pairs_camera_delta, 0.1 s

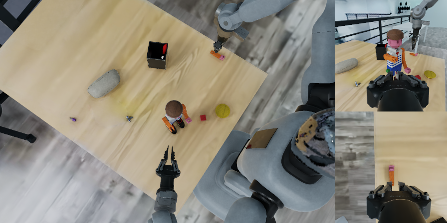R 240 -294 1383, -2 25 97, -58 79 -21, 18. L 10 144 1135, 8 -81 58, 100 8 -3, 13. Camera 1356, -1 -22 -97

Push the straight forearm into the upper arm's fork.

R: position x=+2 y=-1 z=+7 rotation rx=+0.7 ry=+0.4 rz=-1.6 grip=+1 | L: position x=+0 y=+0 z=+0 rotation rx=+0.1 ry=-0.1 rz=+0.0 grip=-1
